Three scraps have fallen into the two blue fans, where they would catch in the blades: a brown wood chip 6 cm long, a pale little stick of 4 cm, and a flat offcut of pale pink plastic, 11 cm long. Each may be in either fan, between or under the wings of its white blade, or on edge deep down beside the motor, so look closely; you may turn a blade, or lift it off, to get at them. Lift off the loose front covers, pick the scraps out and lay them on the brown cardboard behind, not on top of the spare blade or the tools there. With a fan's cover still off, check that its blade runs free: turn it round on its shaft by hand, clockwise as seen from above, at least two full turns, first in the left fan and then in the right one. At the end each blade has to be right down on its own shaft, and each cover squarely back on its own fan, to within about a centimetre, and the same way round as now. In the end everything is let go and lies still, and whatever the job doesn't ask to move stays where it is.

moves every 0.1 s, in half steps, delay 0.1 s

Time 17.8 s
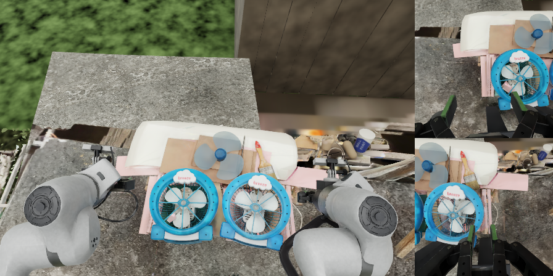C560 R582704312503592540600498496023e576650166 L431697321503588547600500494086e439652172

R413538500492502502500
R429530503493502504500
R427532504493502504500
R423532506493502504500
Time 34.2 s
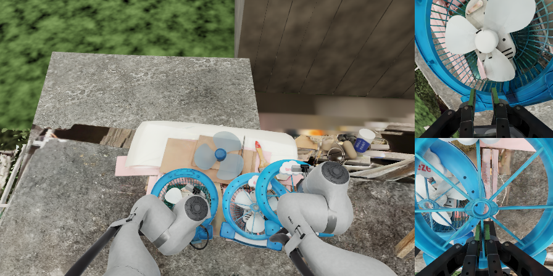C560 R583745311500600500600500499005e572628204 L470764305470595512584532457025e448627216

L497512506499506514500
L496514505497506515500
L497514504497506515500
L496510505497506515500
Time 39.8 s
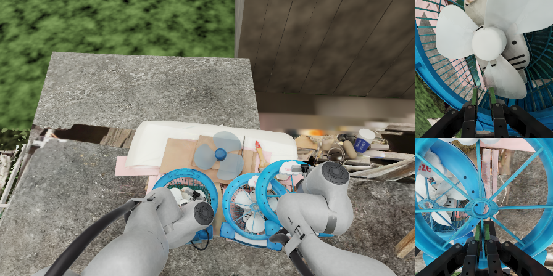C560 R583745311500600500600500499005e572628204 L466776306462591513584540464017e453626234

L498500496508476498500
L498500496505482497500
L498500496502488499500
L498500496499494498500
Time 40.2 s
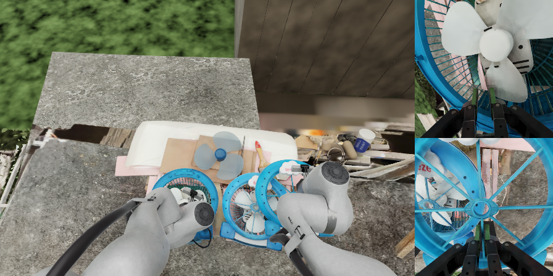C560 R583745311500600500600500499005e572628204 L466776306461591513588541474017e453626234

hold
hold
hold
hold
hold
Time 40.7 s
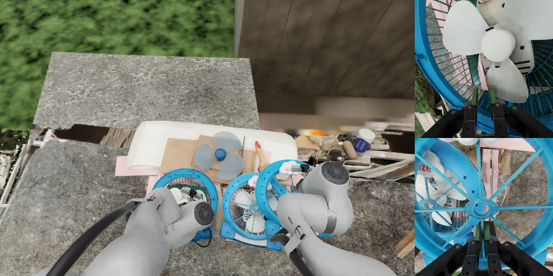C560 R583745311500600500600500499005e572628204 L466777306462592512588540476017e453626234

hold
hold
hold
hold
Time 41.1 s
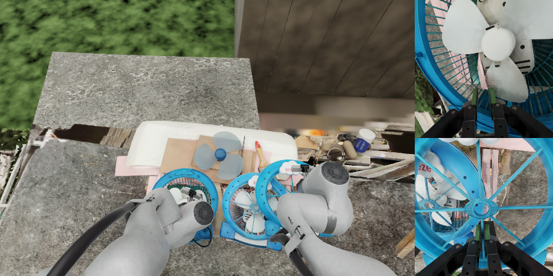C560 R583745311500600500600500499005e572628204 L466777306462592512589540476017e453626234

hold
hold
hold
L499502503503502505500
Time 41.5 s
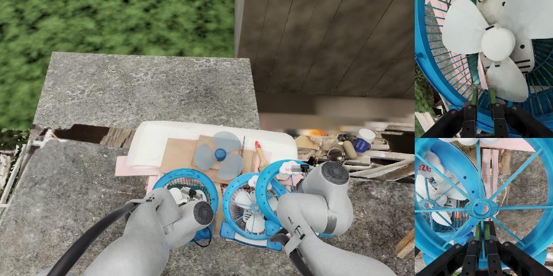C560 R583745311500600500600500499005e572628204 L466776306462592512588540476017e453626234

L498502505507504508500
L498504508511506512500
L496506509514506513500
L496508509512506514500
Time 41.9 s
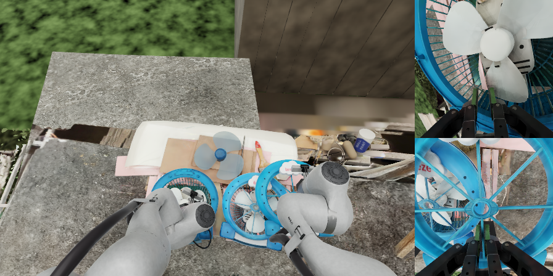C560 R583745311500600500600500499005e572628204 L466776306459590517586544474017e454626234

L496510509511504512500
L497512511509502511500
L498514513508502510500
L502512512506500506500
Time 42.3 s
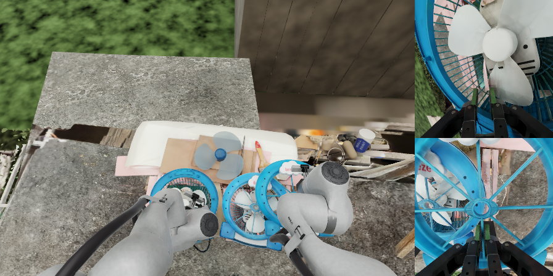C560 R583745311500600500600500499005e572628204 L464777307455586522582550473017e455627235

L509510511
L510508510
L510506510
L510504510
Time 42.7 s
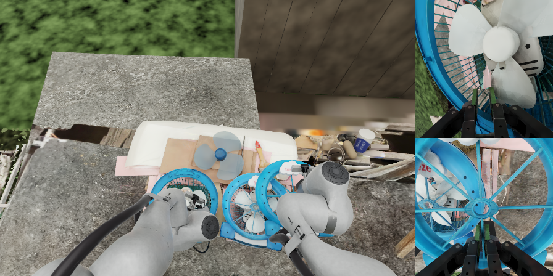C560 R583745311500600500600500499005e572628204 L464778307453585523581552473017e454627237

L510504510
L509506509
L507506505
L503504501
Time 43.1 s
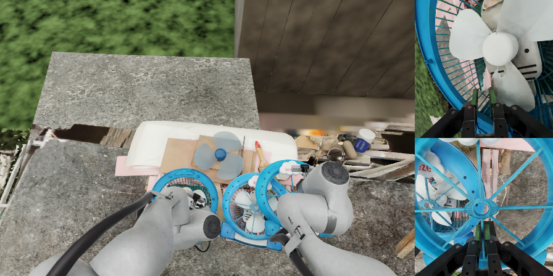C560 R583745311500600500600500499005e572628204 L465778308453585524581552474017e454627239

hold
hold
hold
hold
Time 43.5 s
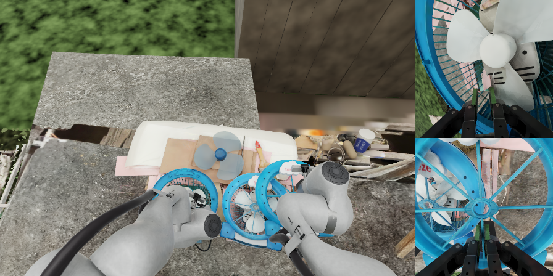C560 R583745311500600500600500499005e572628204 L465778308453585523582552475017e454627240

L501494497
L502490495
L504486491
L505480488
L509474488
L510466490
L505468493500508500500
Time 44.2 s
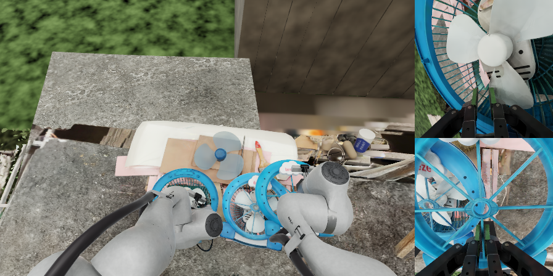C560 R583745311500600500600500499005e572628204 L467777308454586522582551475017e454627238

L500470496496510497500
L496474497490518490500
L495480498486522483500
L498482501482528476512
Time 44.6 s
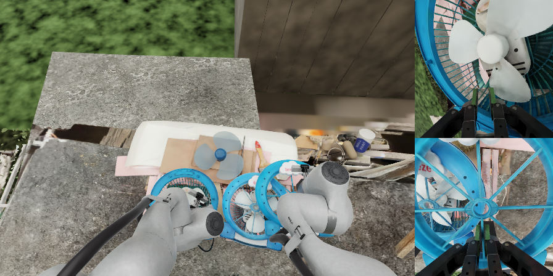C560 R583745311500600500600500499005e572628204 L468775308456587521582549470017e454627233

L499482503483530473512
L503482501482532471510
L505482502484534470500
L507482501485532472500
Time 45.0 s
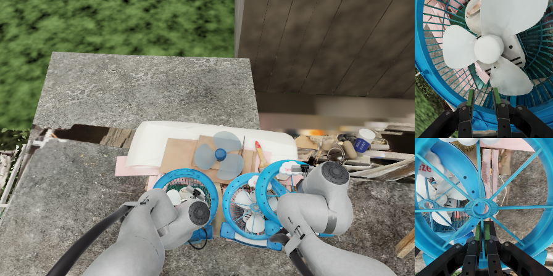C560 R583745311500600500600500499005e572628204 L467773309468594516582535455030e451626230

L506484499487528473500
L508486498494520481500
L507490496498514488500
L508492493501510490500
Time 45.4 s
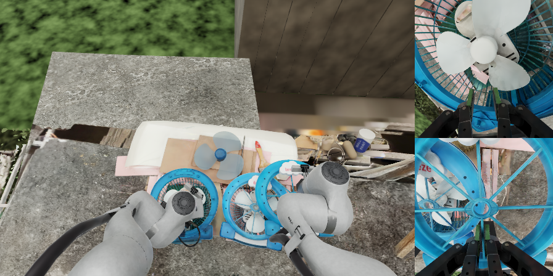C560 R583745311500600500600500499005e572628204 L467772310479597511579523444030e447626229

L510492492502506492500
L508492493503504494500
L506492494503504494500
L504492495503504494500
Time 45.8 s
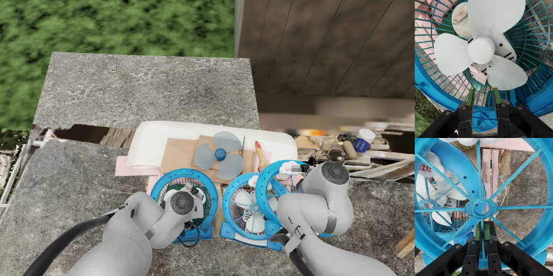C560 R583745311500600500600500499005e572628204 L468772309481598511578522442030e446626228

L501494497
L499496498
hold
hold
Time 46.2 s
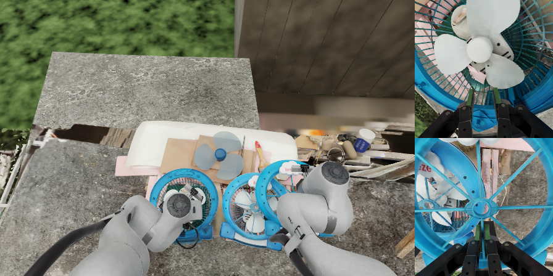C560 R583745311500600500600500499005e572628204 L468771309483598513578521441030e445626226

hold
hold
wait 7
L526496511495500491470
L551490522491502484470
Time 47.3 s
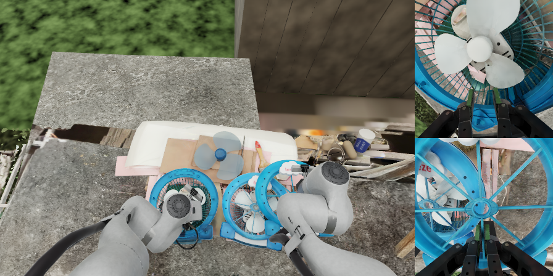C560 R583745311500600500600500499005e572628204 L468771309484598512578520441029e445626226

L574488535488502475472
L586490540486504471482
L589500538484504470491
L589510533485506472500
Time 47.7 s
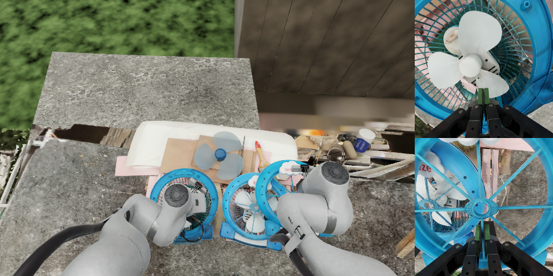C560 R583745311500600500600500499005e572628204 L478768313497600508580507440000e444625230

L583524530486506474500
L576534527487506475500
L555550520490504485500
L538560516493502492500
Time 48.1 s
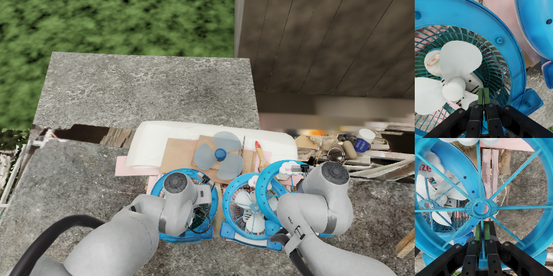C560 R583745311500600500600500499005e572628204 L490771316511599502578492439000e446626240

L525562512
L518556508
L516548507
L514542508
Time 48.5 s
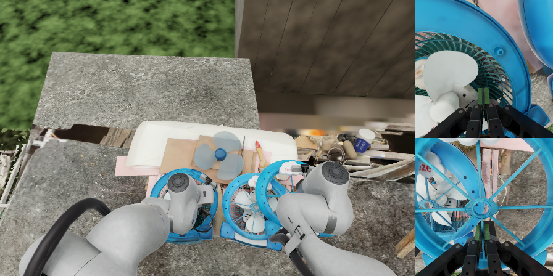C560 R583745311500600500600500499005e572628204 L493780317513599499578489439000e451628251

L515530515
L516520521
L516510525
L514504526
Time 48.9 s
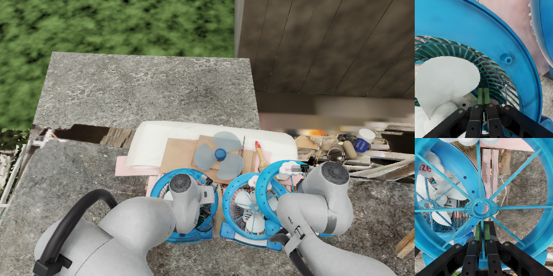C560 R583745311500600500600500499005e572628204 L493784318513599499578489439000e453630256

L511502524
L508502523
L506502524
L505500522
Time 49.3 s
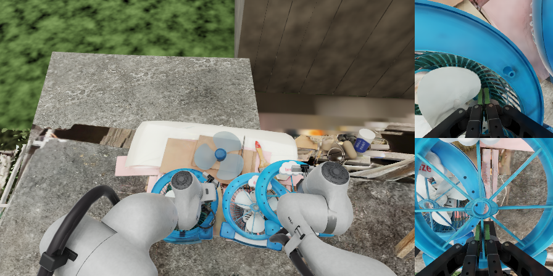C560 R583745311500600500600500499005e572628204 L495784321514599500578489439000e454631258

L504500516
L503500510
L501500506
hold
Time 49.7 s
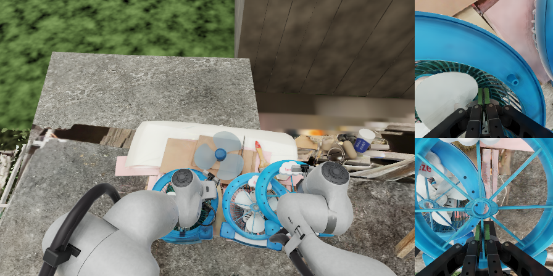C560 R583745311500600500600500499005e572628204 L495784323514599500579489439000e455631259

hold
hold
hold
hold
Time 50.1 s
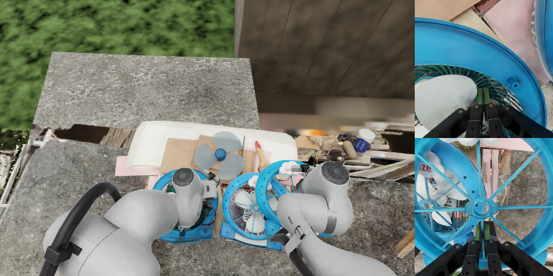C560 R583745311500600500600500499005e572628204 L496784324514599500578489438000e455632260

hold
hold
hold
hold
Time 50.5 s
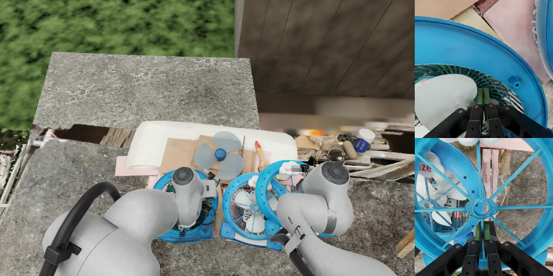C560 R583745311500600500600500499005e572628204 L495784324514599499578489438000e455632260

hold
L501498506
L501498513
L501498513
L500500516
L498502517
L497504515
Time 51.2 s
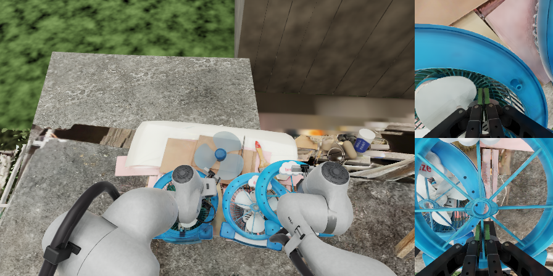C560 R583745311500600500600500499005e572628204 L495783326514599499578489438000e454632261

L496504518
L496504518
L497504515
L499504510
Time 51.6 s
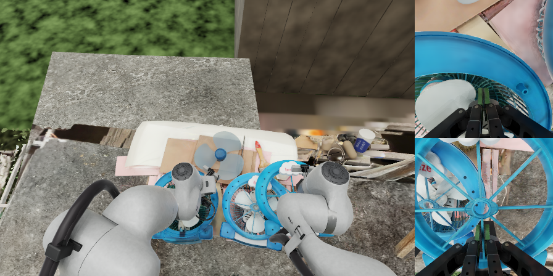C560 R583745311500600500600500499005e572628204 L495783328514599499578489438000e454632262

L498504505
L499504503
hold
hold
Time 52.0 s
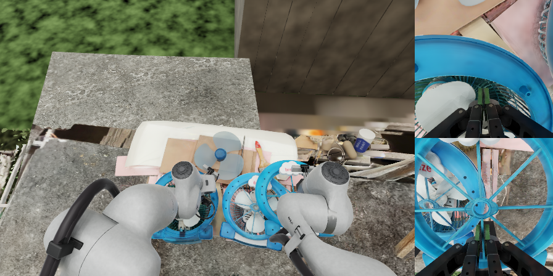C560 R583745311500600500600500499005e572628204 L495784329514599499578489438000e455632262

hold
hold
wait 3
L499474498
L495448496
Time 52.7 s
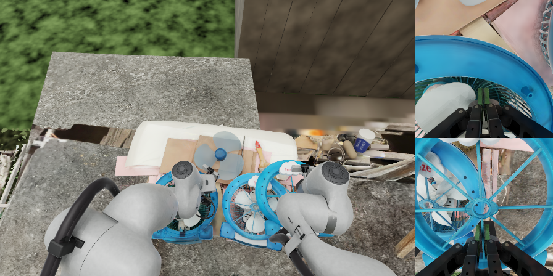C560 R583745311500600500600500499005e572628204 L494784329514599499578489438000e454632262

L491422491
L488400486
L478408476502492508533
L468424463500486516533
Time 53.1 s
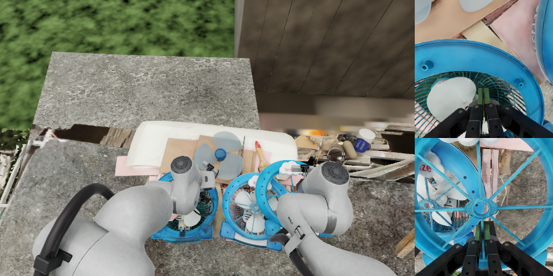C560 R583745311500600500600500499005e572628204 L494774330513599498577489437002e451630256

L454452450498478526530
L446472443496474534521
L439484440496470539513
L441488439496468539500
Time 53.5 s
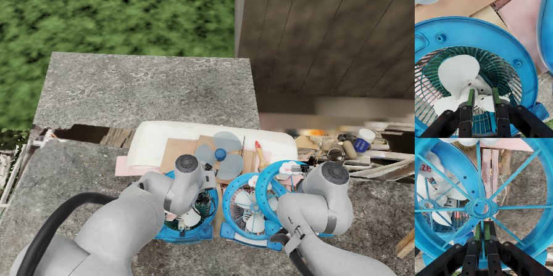C560 R583745311500600500600500499005e572628204 L486769324496600496584501445033e448627248

L444490440496468539500
L445490441496468539500
L462490457499476528500
L468490463500480525500
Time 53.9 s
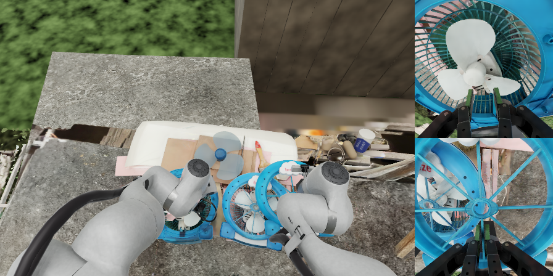C560 R583745311500600500600500499005e572628204 L479769317479597491589514456033e448627246

L470490466502480524500
L475490471501482522500
L480494477501486518500
L486500483502490512500
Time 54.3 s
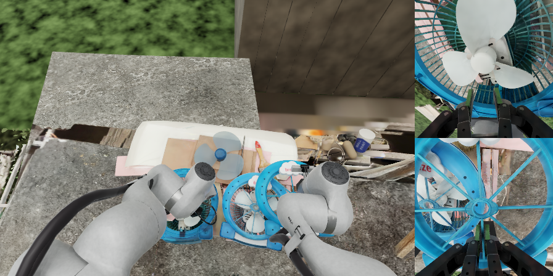C560 R583745311500600500600500499005e572628204 L473769312468594487590525464033e448627246

L491504487502492508500
L494510489503494505500
L496516489
L496520489
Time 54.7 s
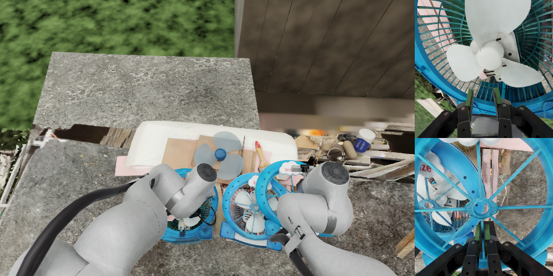C560 R583745311500600500600500499005e572628204 L471769311465592486590529467033e448627246

L498522488
L501520490
L505516493
L508512493
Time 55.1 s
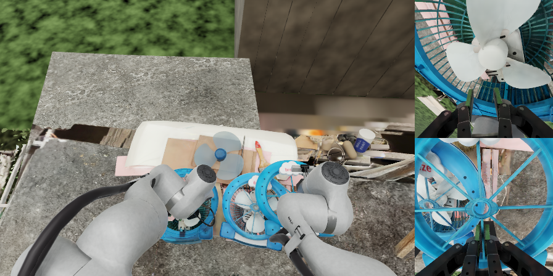C560 R583745311500600500600500499005e572628204 L469771310463592484589531467033e449627247

L509510495
L510510497
L508508498
L505506497
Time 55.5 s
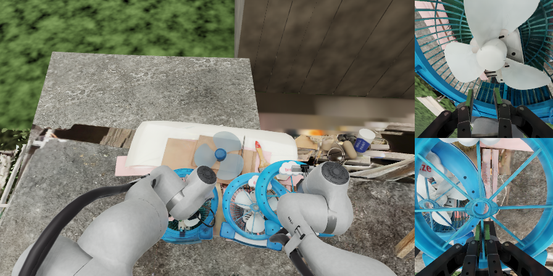C560 R583745311500600500600500499005e572628204 L470772310463592485590530468033e449627248

hold
hold
hold
hold
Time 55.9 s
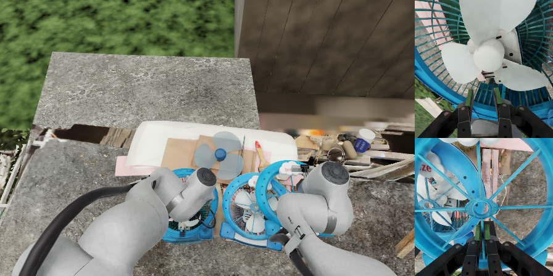C560 R583745311500600500600500499005e572628204 L470773310464592486590530468033e449627248

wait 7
L501502497
L502508495
L501510493
L502514492
L502518492
L501520493
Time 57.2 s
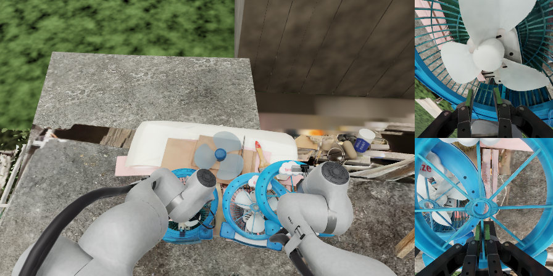C560 R583745311500600500600500499005e572628204 L470773309464592487590530468033e449627248

L499524494
L497526495
L496528497
L495528498
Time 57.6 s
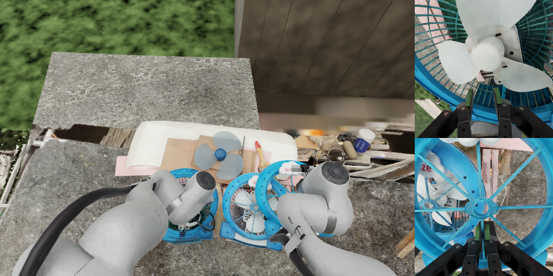C560 R583745311500600500600500499005e572628204 L470775308464592487590530468033e449627248

L493528499
L490526503
L489522504
L487522505
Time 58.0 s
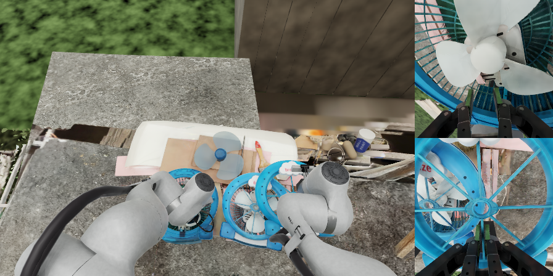C560 R583745311500600500600500499005e572628204 L469777308464592487590530468033e449628249

L487520505
L487520505
L487520505
L489518506
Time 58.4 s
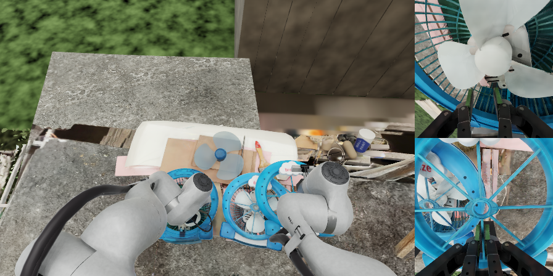C560 R583745311500600500600500499005e572628204 L467778308464592487590531468033e449628250

L493518504
L496516502
L496514502
L496514502
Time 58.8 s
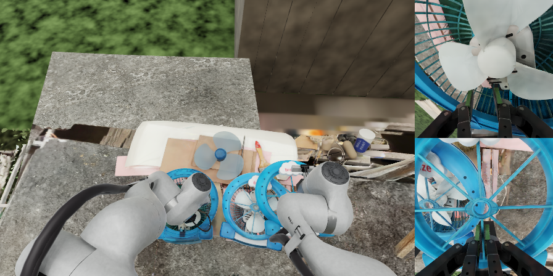C560 R583745311500600500600500499005e572628204 L466779309464592487590531468033e449628251

L497514504
L499512503
L501508502
L504504503
L505500504
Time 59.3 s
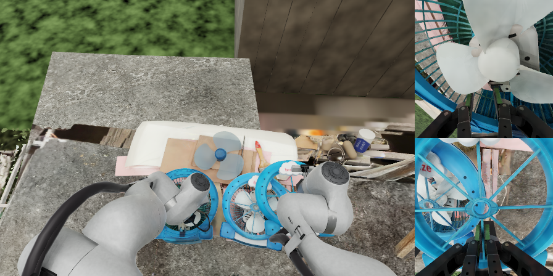C560 R583745311500600500600500499005e572628204 L466780308464592486590530468033e449628252

L505498504
L504496503
hold
hold
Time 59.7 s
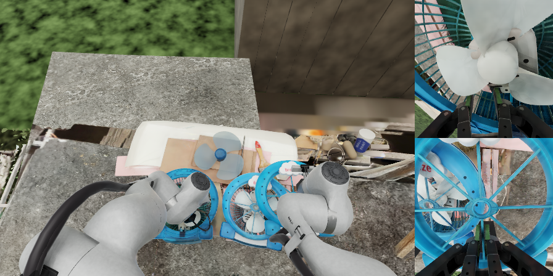C560 R583745311500600500600500499005e572628204 L466780309465593487590530468033e450628253

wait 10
L496500497
L496502497
L496504497
L495506496
L495508496
L494512494
L495514496
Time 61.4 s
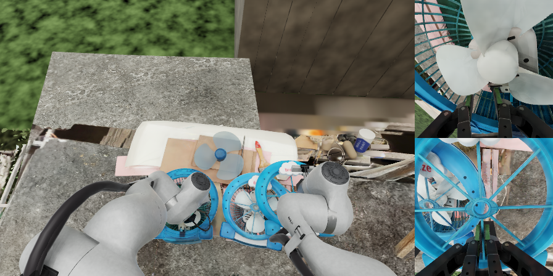C560 R583745311500600500600500499005e572628204 L466780309464592486590530468033e450629253

L494516497
L495516498
L496516497
L499514498
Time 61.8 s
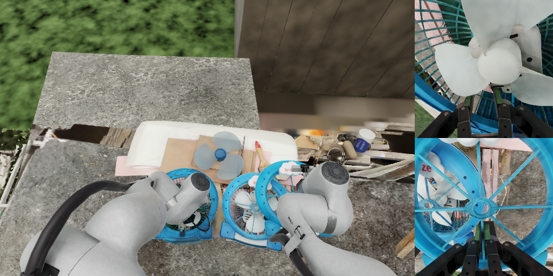C560 R583745311500600500600500499005e572628204 L465781308464592486590530468033e450629254

L500514500
L500512500
L501512502
L501510502
L503510501
L503510501
